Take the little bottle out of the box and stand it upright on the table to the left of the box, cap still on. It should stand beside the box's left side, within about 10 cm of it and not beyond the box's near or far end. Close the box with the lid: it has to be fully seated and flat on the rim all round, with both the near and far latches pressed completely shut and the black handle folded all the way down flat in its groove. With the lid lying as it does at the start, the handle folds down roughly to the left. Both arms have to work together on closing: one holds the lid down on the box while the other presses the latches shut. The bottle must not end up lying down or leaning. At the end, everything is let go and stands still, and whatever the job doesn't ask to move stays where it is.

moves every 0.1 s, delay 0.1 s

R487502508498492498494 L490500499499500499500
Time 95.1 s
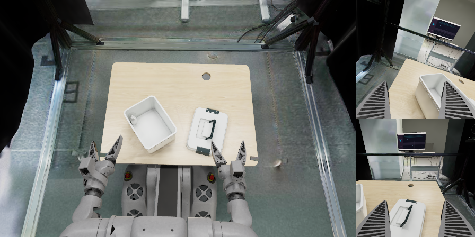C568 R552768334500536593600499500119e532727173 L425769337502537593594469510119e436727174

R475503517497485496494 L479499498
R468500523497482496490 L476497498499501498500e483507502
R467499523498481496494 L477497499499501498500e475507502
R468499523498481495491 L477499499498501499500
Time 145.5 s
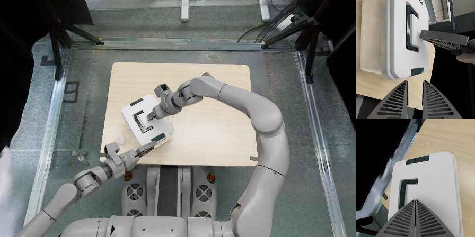C568 R465789368446584502575547548000e571689320 L472788335567549556543413526033e364718224

R518479514500500501530 L484486472498501499525
R520480518500501501520 L485487474498501499513
R513486512 L492492481
R510487510501500500532 L501498488
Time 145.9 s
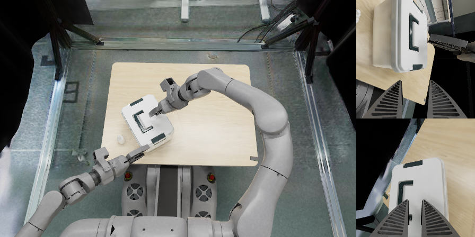C568 R472783372446584502575548547028e573686319 L464782328567550555543414527058e365710213

R510487510501500500531 L504499494
R510487510501500500516e503501499 L504499496
R508489508e502502499 L504499496
R508495505 L504499497
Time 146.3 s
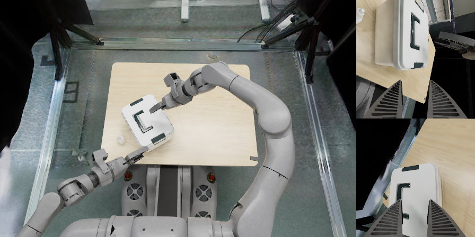C568 R476778376446584502575547547058e573685318 L464782326567551555543414527058e365709211

R505496504 L504499497
R504495503 L503499497
R503494503 L502499498
R503494504
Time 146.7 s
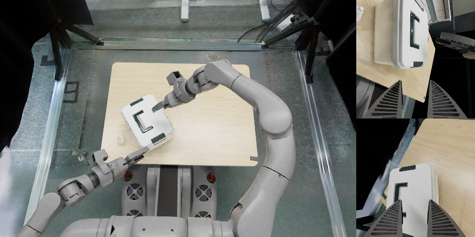C568 R478778376446584502575547547058e574686318 L464782326567550554543414527058e365709211

R503493505
R502493504
R500494503
R499495502
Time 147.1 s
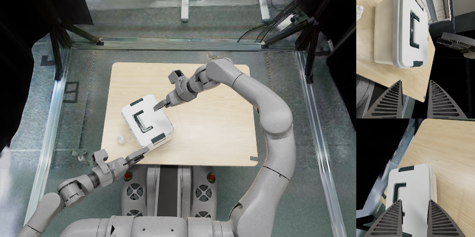C568 R480777377446584502575547547058e574685318 L464782326567550554542414527058e365709211

R499496502
R499496502
R499497501
R499498500
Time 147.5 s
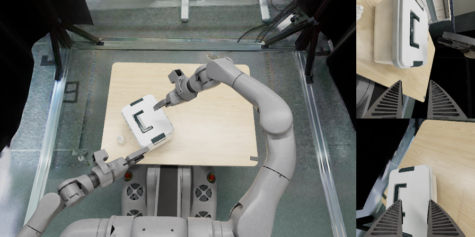C568 R480776378446584502575547547058e574685318 L464782325568550554542414527058e365709211

hold
hold
hold
hold
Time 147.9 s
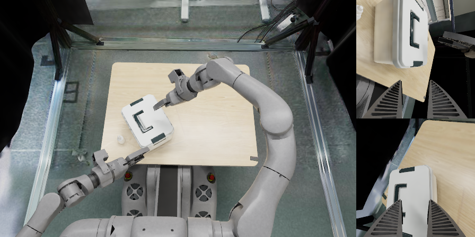C568 R480776378446584502575547547058e574685318 L464782325568550554542414527058e365709211

hold
hold
hold
hold
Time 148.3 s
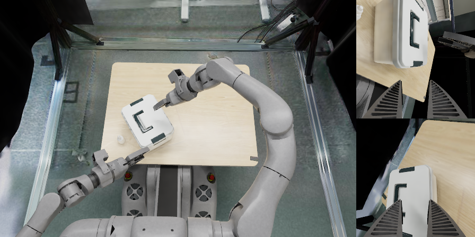C568 R480776378446584502575547547058e574685318 L464782325568550554542414527058e365709211

hold
hold
hold
hold
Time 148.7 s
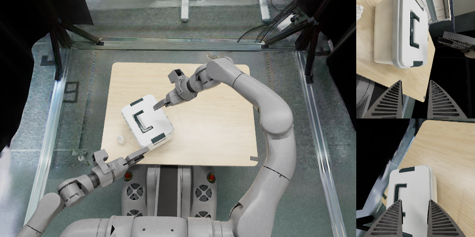C568 R480776378446584502575547547058e574685318 L464782325568550554542414527058e365709211

done
